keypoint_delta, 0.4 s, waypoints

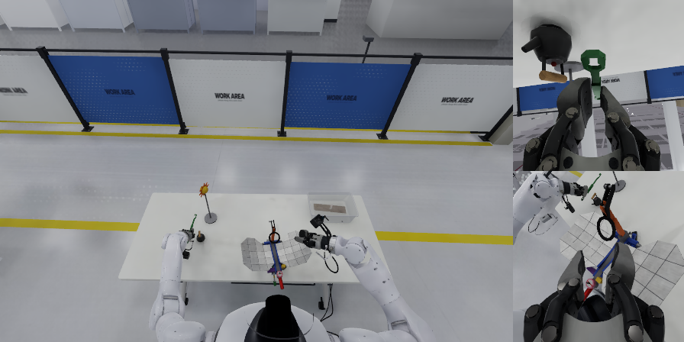R 195 974 543, -83 36 42, 55 46 69, 36. L -384 1236 717, 1 75 66, -99 -11 13, 10. Camera 1323, 0 71 70, 100 0 0

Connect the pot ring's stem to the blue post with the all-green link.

R500500500498497497503502503 L510488495541464533515473523
